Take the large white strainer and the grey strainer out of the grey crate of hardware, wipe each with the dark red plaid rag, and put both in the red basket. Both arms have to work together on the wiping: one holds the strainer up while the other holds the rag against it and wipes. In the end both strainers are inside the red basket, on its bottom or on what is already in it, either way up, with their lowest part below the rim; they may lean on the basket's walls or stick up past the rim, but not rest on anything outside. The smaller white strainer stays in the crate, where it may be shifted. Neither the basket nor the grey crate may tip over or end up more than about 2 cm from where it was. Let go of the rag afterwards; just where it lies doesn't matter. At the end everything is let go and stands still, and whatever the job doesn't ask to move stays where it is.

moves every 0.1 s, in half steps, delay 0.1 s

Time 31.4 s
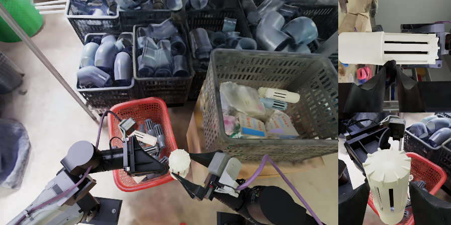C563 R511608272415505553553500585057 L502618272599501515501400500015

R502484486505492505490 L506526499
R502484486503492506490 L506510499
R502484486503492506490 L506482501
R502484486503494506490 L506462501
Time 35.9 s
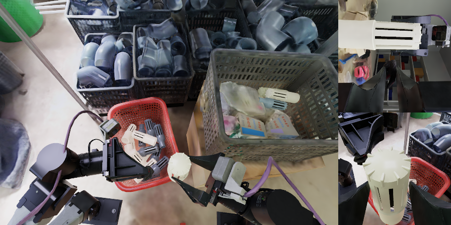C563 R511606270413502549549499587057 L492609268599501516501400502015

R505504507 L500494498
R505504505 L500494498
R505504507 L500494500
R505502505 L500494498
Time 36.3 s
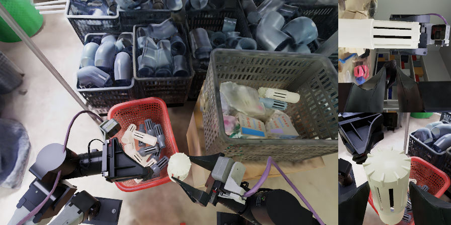C563 R511606270413502549549499587057 L492609267599501516501400502015

R505500505 L500494500
R505500505 L500494500
R505500505 L500494500
R505500505 L500494500
R505500505 L500494500
R505500505 L500496500
R505500505
R503500506
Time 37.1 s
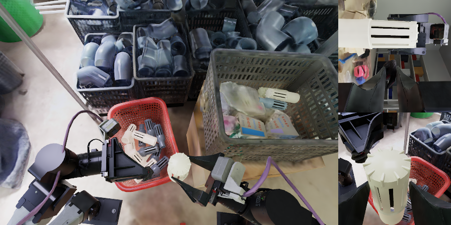C563 R511606270413502549549499587057 L492608267599500516500400501015

R503500504
R503498504
R503500504
R503498504
R497516517491506495490
R490532528482510491490
R476570552467514481490
R465590576456518477490
R457598590448520476490
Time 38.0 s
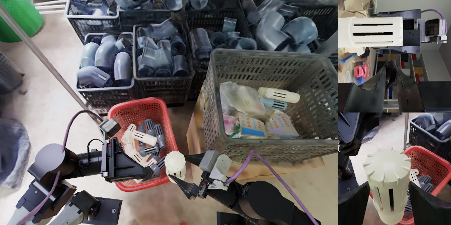C563 R508616274415516551552505585057 L492608267599500516500400501015

R453594588442520481490
R446582579447528484490
R439582576449534484490
R434590571454540481490
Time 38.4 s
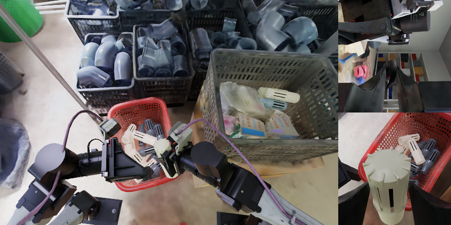C563 R500639287429549550565519574057 L492608267599500516500400501015

R432596571460546478490
R436602569462546480490
R434604569463542484490
R437608564460538490490
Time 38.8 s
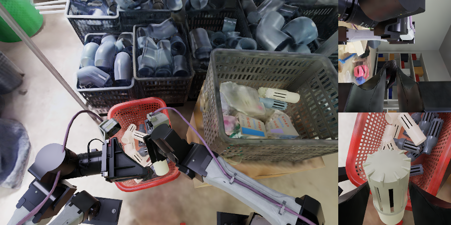C563 R490661298450573547582522553057 L492608267599500516500400501015

R439612564457536495490
R445618563459536496490
R449622565461538498490
R453626560465538499490
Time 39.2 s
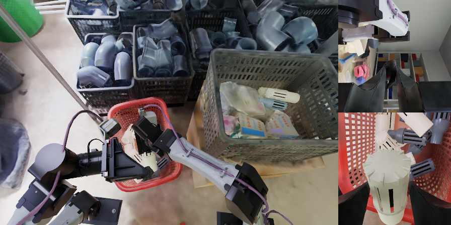C563 R480683306465586536592524532057 L492608267599500516500400501015

R452628554469538499490
R456618545472534502490
R462608540474530504490
R480586529480522503490
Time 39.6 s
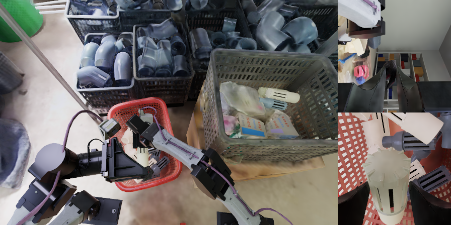C563 R473706313474593527596524512057 L492608267599500516500400501015

R491570522486514500490
R498552512492508499490
R498542510494506499490
R500534510494504499490
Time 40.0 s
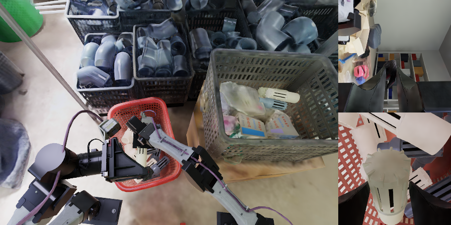C563 R472719315477595522597523504057 L492608267599500516500400501015

R500528510
R503524508
R503520508
R502514510
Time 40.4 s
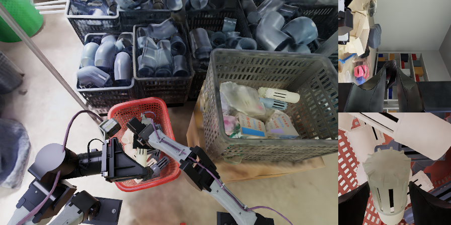C563 R471722315478595521598522503057 L492608267599500516500400501015

R502514510
R504514510496502499520
R505514507496502499520
R505512507498502498517
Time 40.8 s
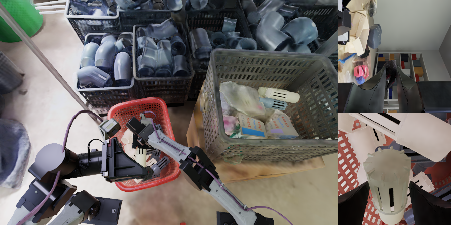C563 R470723315477595521597523503066 L492608267599500516500400501015

R509514505
R511516504
R511516504
R511516504
R511516504
R511516504
R511516504
R511516504
R511516504
R511516504
R511516504
R511516504
R511516504
R511516504
R511516504
R511516504
R511516504
R516494500
R521470495498502498500
R537422492503496495500
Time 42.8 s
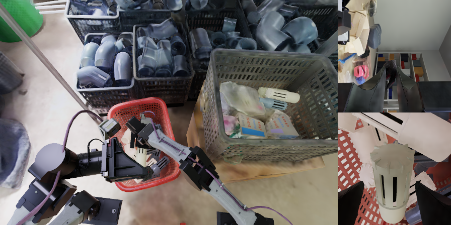C563 R471723315477595520597523503075 L492608267599500516500400501015

R542366497512492496500
R543316514524484496500
R551300526531478491500
R563314527534472485500
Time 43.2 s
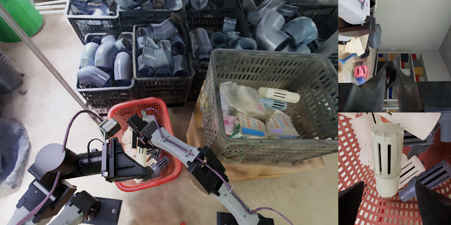C563 R476705312478595523598521507075 L492608267599500516500400501015

R573334527535470480500
R576338531537470480500
R578330532538470482500
R578320534540470484500
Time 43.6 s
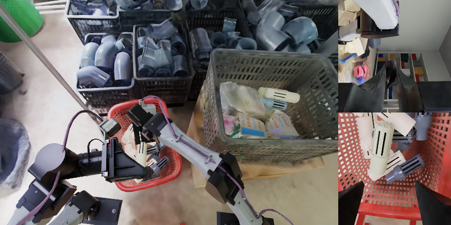C563 R484680313481592533596511524075 L492608267599500516500400501015

R578314534543468487500
R582314532545470487495
R588316529545470487495
R593322526545472487500
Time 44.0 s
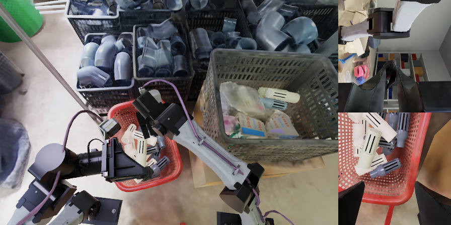C563 R494653316479586546592501540072 L492608267599500516500400501015

R598326521544472485500
R608330518546474483500
R610334515546474483500
R621340509546476481500
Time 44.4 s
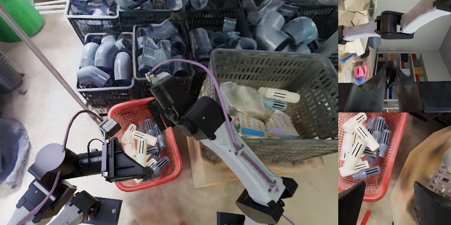C563 R507627318474575560585488551071 L492608267599500516500400501015

R627348507545478479500
R638362503542478473495
R644372502542478469495
R656402504533478463495
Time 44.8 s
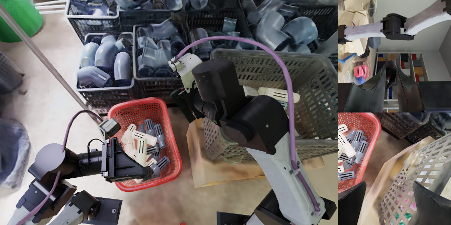C563 R526604320472562574578470555068 L492608267599500516500400501015

R663430505523478456500
R662476511509476452500
R654512516498474450500
R644556516482474452500
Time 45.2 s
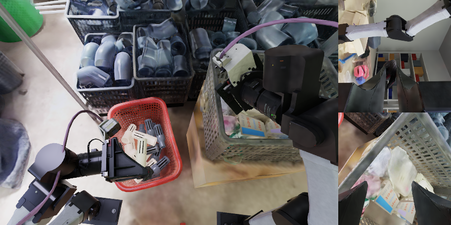C563 R554594323480557580568450553065 L492608267599500516500400501015

R632586518473474454500
R621604522467472459495
R615610523468472465495
R611610523470470466495
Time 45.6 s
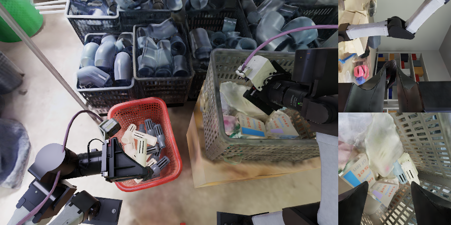C563 R579607327490571570553445564061 L492608267599500516500400501015

R609612525470470466500
R607616526472468466500
R608628532470468466500
R604638528467470469500
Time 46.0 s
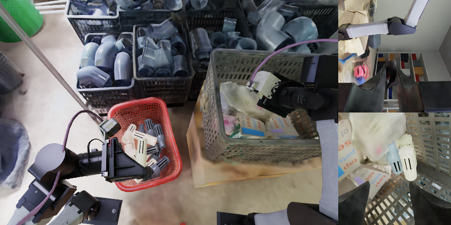C563 R598623331497580559537446575058 L492608267599500516500400501015

R599636527467470471500
R584614519472474476500
R573596511477478479500
R550574510482482487500
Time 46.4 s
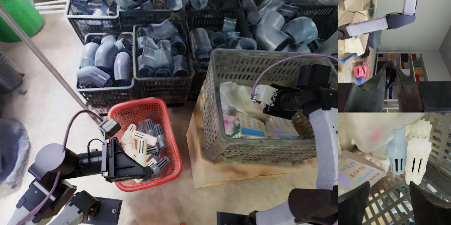C563 R613642336503587549522452585058 L492608267599500516500400501015

R536564511482488491500
R522556513485492496500
R516550514486496498500
R516540510488498500500
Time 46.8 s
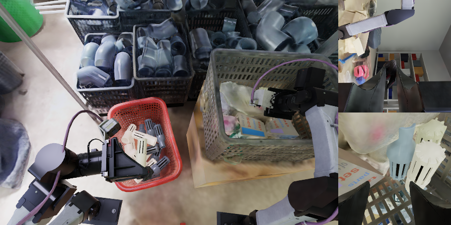C563 R617649339504589545514455588058 L492608267599500516500400501015

R516530510490498500500
R513516508494498499500
R513506504
R512504502
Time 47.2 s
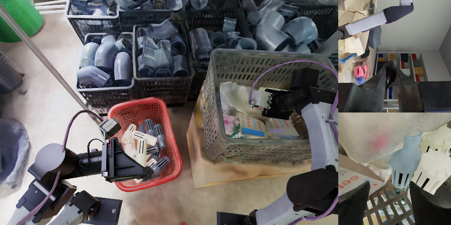C563 R618653340503591541514459590058 L492608267599500516500400501015

R512504502
R512504502
R512504502
R512504502
R512504502
R512506498
R508506499
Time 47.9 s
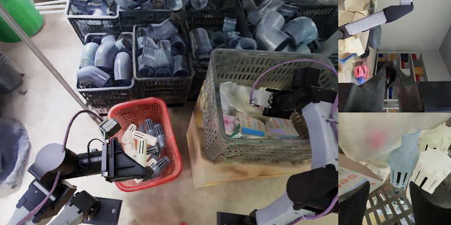C563 R619653341504591541513459590058 L492608267599500516500400501015

R504504499
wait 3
R502506500498502500500
R502510500496504503500
R502516498496506503500
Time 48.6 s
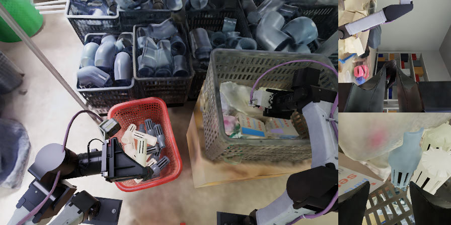C563 R619654341504591540513460591058 L492608267599500516500400501015

R502518498496508503500
R503518506496506503500
R504520514496506503500
R504518524
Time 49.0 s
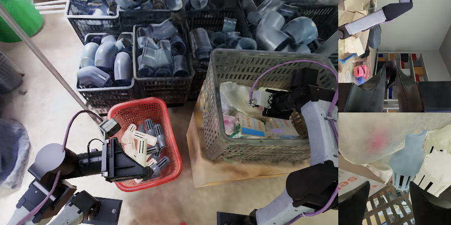C563 R620656341503592538515461591058 L492608267599500516500400501015

R504508526502504502500
R502508528
R503510532
R501518532500502502510
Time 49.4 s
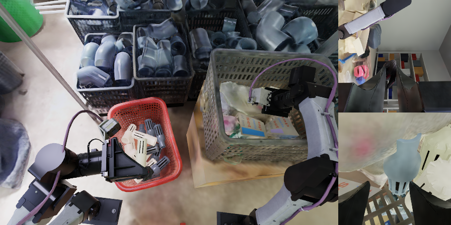C563 R621657345504592538516462591058 L492608267599500516500400501015

R498526529498502502510
R497528523498502502509
R497522519
R495524521500500502500
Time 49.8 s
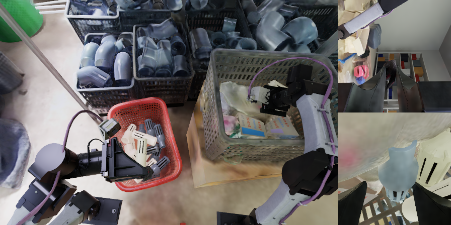C563 R621660347504593537517463591067 L492608267599500516500400501015

R497526521
R497526523
R497526521
R497526521
